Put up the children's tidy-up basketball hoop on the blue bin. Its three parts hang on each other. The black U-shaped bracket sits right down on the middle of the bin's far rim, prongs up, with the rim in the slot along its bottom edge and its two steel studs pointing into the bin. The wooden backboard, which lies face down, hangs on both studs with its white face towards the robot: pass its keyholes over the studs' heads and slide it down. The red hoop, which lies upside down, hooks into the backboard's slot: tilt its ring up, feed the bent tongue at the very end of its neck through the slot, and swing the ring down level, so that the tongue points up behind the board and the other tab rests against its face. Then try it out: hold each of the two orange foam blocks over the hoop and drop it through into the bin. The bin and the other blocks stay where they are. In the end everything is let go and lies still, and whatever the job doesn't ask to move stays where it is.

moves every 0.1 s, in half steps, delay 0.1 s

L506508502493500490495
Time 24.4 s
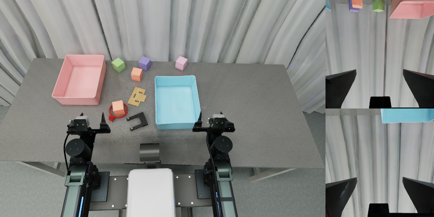C561 R560675343509504600400499509086 L433679341497500600400498497086

L514516505487500479495
L526526508474498462487
L533534510465496448489
L539540514457490439483
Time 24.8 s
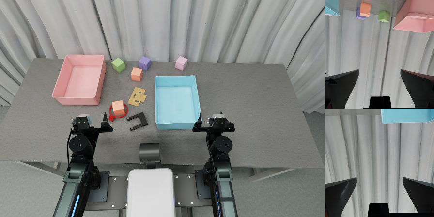C561 R560675343509504600400499509086 L438683342499514599401513497074

L541544514454486437488
L541544514453478439483
L543546515451474441488
L545548517451468447484
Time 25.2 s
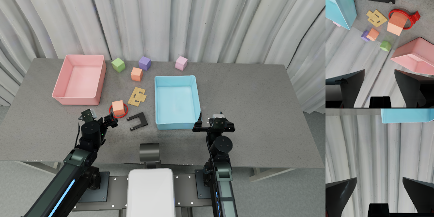C561 R560675343509504600400499509086 L448689344502544590413545479052

L545548517449466449489
L543550517447458455495
L545554517446456461500
L545558515446450469500
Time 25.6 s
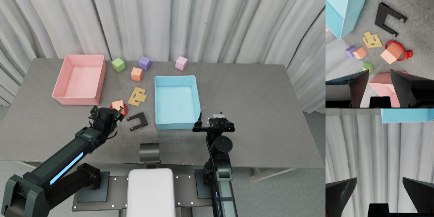C561 R560675343509504600400499509086 L458696349501572570438555445039

L543558513446446473500
L541560512447442483500
L539562510446438491500
L537562510450436499500
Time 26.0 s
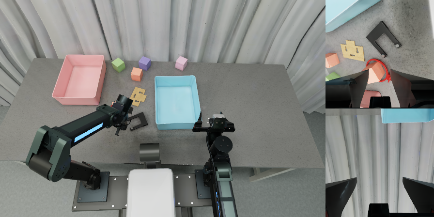C561 R560675343509504600400499509086 L467705356495591541469537413039

L534564508451434507500
L530564506455432517500
L526564504458432526500
L516554499466444530500
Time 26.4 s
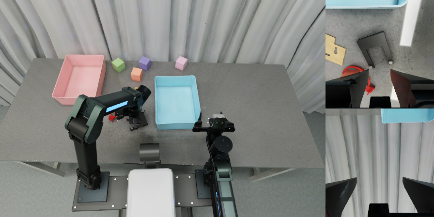C561 R560675343509504600400499509086 L475718365481598509507511401039

L506544494472454530500
L499530490480466527500
L495522486485476523500
L491512485489486515500
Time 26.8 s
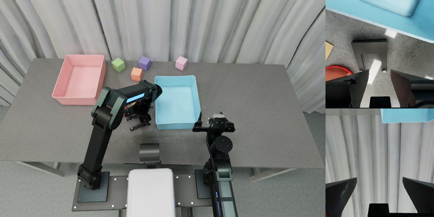C561 R560675343509504600400499509086 L478727368469595490532501405039

L487506485491494510500
L487504485494498508500
L489504487494500508500
L487504487494500508500
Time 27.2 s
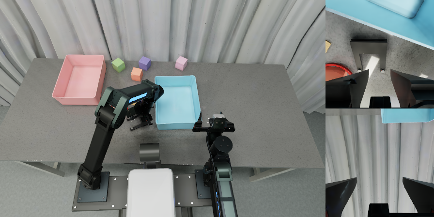C561 R560675343509504600400499509086 L478728368467594488536501407039

L487504487494500506500
L491504489494500504500
L494504492
L496502496
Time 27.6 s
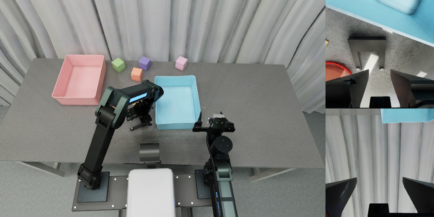C561 R560675343509504600400499509086 L477728367465592486536499407039

hold
hold
L496516498
L492530498
L490548497
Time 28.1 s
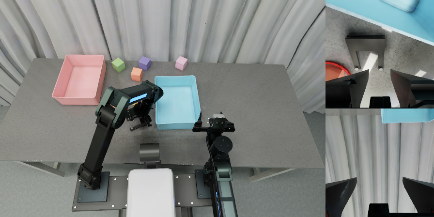C561 R560675343509504600400499509086 L476730366464592485536499407039

L490550499
L494546502
L496532504
L498526504
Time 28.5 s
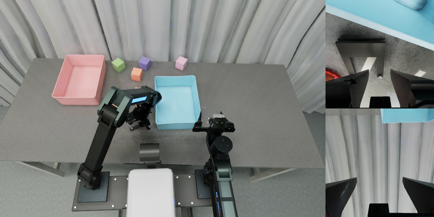C561 R560675343509504600400499509086 L475738365464592484536498407039

L498524502
L498522502
L498520502
L498518502
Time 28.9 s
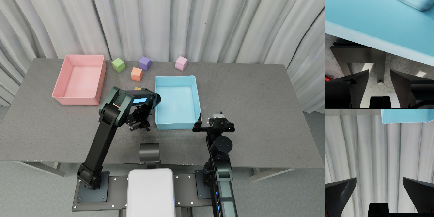C561 R560675343509504600400499509086 L474743365464592485536498407039

L498512502
L498510502
L498514502
L498514500
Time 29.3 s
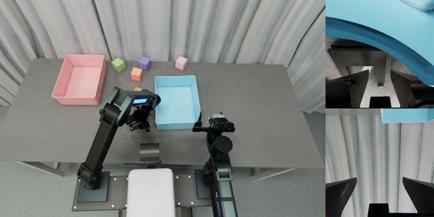C561 R560675343509504600400499509086 L474745365464592485536499407039

L498508502
L498504502
L500502502502502500461
L500502502500502500461
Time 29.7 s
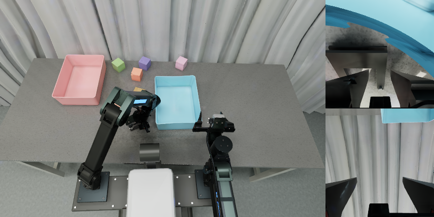C561 R560675343509504600400499509086 L474746365464592485536499407031

L500502502500500500477
L500502502500500500486
L500502502500500500485
L500502502502500500485
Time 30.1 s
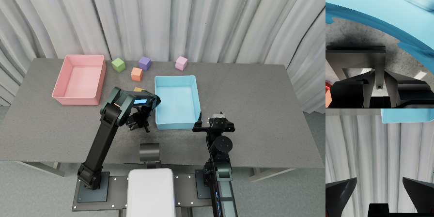C561 R560675343509504600400499509086 L473746365464592485536499407016

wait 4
R487498515492502504495 L500480506
R474496531484504505495 L499458510
R452480561473510510485 L500428530502510496490
R435474584465514516487 L499408546504520492490
R422476598459516520480 L500422542513542483490
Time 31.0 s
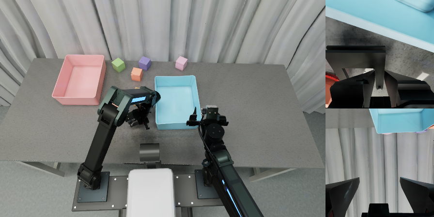C561 R554675349508519598400498509076 L474740367465593487534500406016

R420486595453518519485 L502442530518560475490
R418500591449516519480 L508456533525572475490
R417510587445514519486 L514458537531576476490
R417518587445514519488 L514456541537576482490
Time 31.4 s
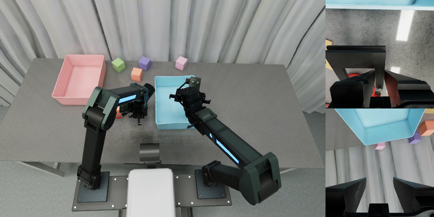C561 R534669372512552585402491519047 L475727372479597510497510400016

R417522585443514519494 L513454545541574486490
R421534582443512517500 L515456547546572495490
R425544578443512515500 L519456549550572499490
R444556563447510513500 L521456553554570503490
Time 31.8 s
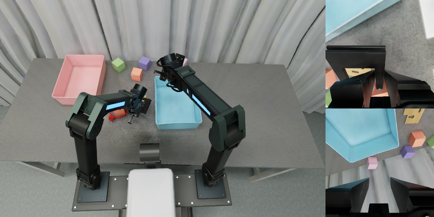C561 R517670393509578562405487530039 L477720375496592538456533416016

R461562546453510509500 L523454555558568507490
R481552525468508506500 L525452558561564512490
R491544510476504503500 L529452556565560516490
R500524504488502499500 L529450556567556520490
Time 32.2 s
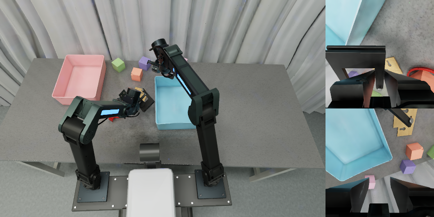C561 R509678403505591542408488537039 L479717378512576563426549455016

R504516498494502498500 L529450556569554524490
R504512498 L529450554572548528490
R504512498 L529446552574544532490
R504510498 L527442550576538535490
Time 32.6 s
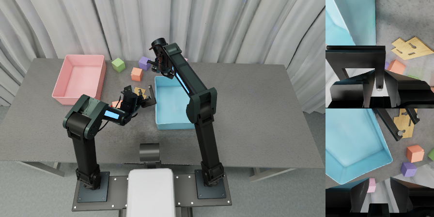C561 R508680404505592539408489538039 L481715385524551582410543500016

R504510500 L527440548576534537490
R504508500 L525440544578526539490
R502508500 L526440542578522541490
R502504500 L527430548578516541490
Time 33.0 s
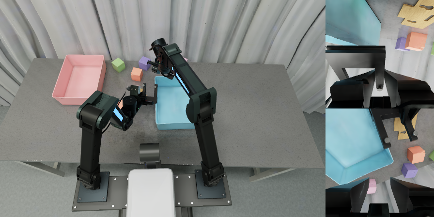C561 R508681403505592538408489538039 L482714393532522592405512530016

L529426550576512541490
L535420558551508525490
L540418564525506510490
L533436552510504501490
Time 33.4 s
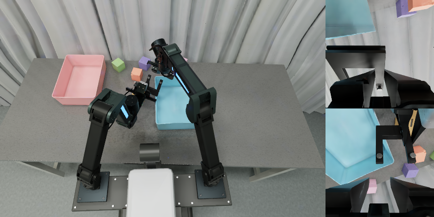C561 R509681403506592538408490539039 L486706405535496594408480533016

L524458531
L515478513
L510478505504504496490
L508476500506504496490
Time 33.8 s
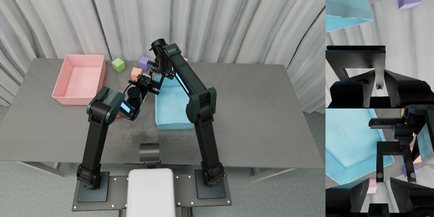C561 R509681403506592538408490539039 L489702411535497594408479534016

L508476500506502496490
L508476500506504496490
L508474500508504496490
L506478500506502496490
L502486500
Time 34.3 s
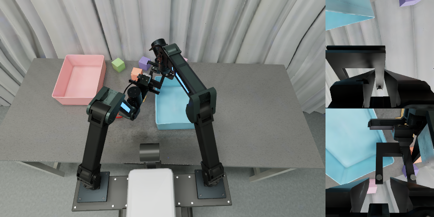C561 R509681403506592538408490539039 L489701411536495593408479534016

L502492500
hold
hold
hold
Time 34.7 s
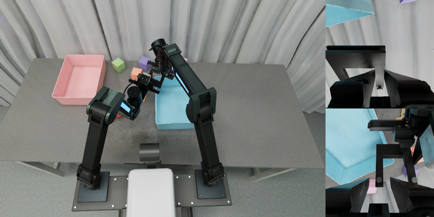C561 R509681403506592538408490539039 L489700411536494593408479534016

hold
R501518510498498502500
R501536518496496504500
R499540520498496504500
R495530516
R493514510
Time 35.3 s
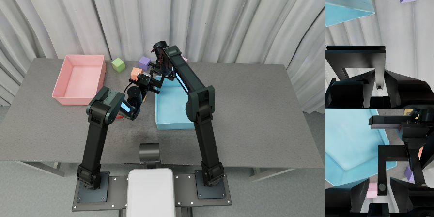C561 R510687406506593536408491539039 L490699411536494593408479534016

R494504504
R494498502500498502461
R494498502500498502461
R496498500500498502477
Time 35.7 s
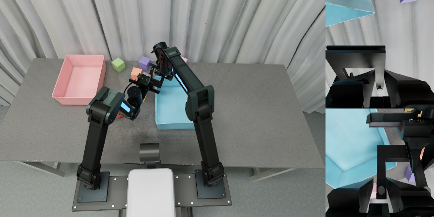C561 R509689407505593536408490538020 L490699411536494593408479535016

R498498500500498502485
R496498500500498502485
R496498500500498502485
L498500502500500500523
L498500500500500500523
L500502500500500502518
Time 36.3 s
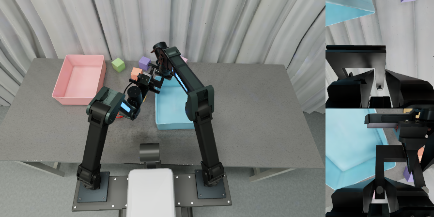C561 R509689407504593536408489537016 L490699411537493593408479534028

L500508500
L500508500
L500508500
L500506500
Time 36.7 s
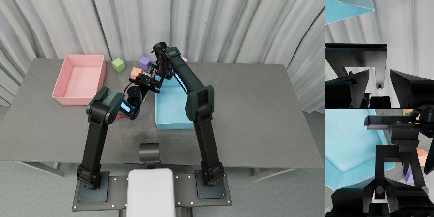C561 R509689407503593536408489537016 L490698411536493593408479534038

L493506482
L486504465
R517496511508496494490 L466524462482498503512
R533494522517492491490 L452544465466496506512
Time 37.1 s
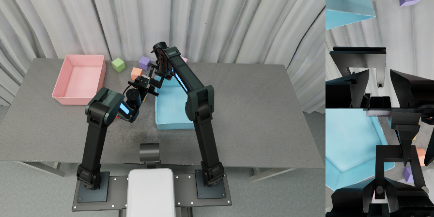C561 R509689407504593536408489537016 L488701407536497593409479535041

R563490548533480484490 L446580499443492509524
R586486569545472477490 L450606527431492512519
R595488584554466475490 L455618543425492514527
R591492586556462475490 L457622544423492514519
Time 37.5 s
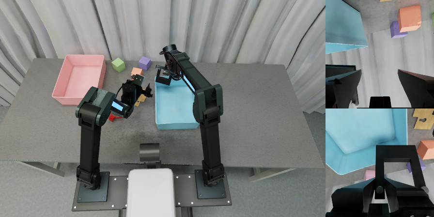C561 R522690414508584554403494523016 L477713408530530591408485535072

R566504574547464479490 L464626538421492511509
R542510565541470480490 L466624532421492511500
R511510545527480490490 L475608521433494510500
R496512530514488497490 L481594509443494509500
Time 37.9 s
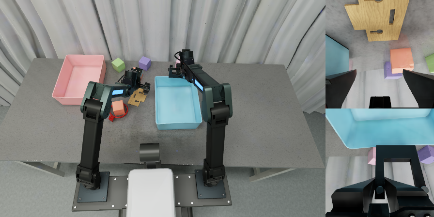C561 R536692425507568573400503507016 L471729416522565573407492535086

R491506514506492500490 L490566499460496506500
R494500508 L496544492472498504500
R494498504 L500522494484500501500
R496498504 L500512494492500500500
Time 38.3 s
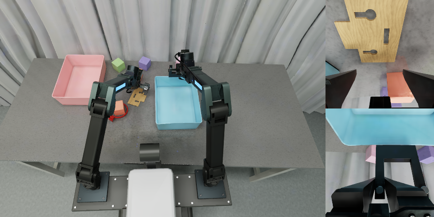C561 R535694428505564577400505502016 L468740418515584552406496534086

R496498504 L502506494
R496498504 L504504498
L504504498
L502504498
